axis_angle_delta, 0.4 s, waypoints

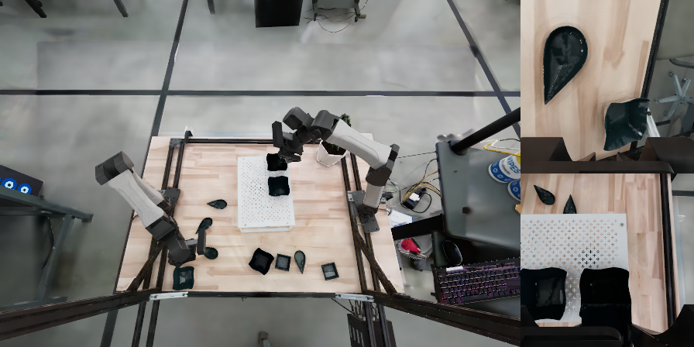R 174 -86 245, -2 51 -86, 100 6 1, 58. L -240 359 75, -44 -12 -89, -88 -14 45, 26. Camera -252 24 1051, 39 0 -92, 2 -100 0

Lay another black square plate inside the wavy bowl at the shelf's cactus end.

right position: -0.2 -0.4 0.6; rotation: -0.54 0.39 0.75 1.0; gripper: 5.1
left position: 0.0 -0.2 -0.5; rotation: -0.76 -0.63 0.17 1.4; gripper: 2.7
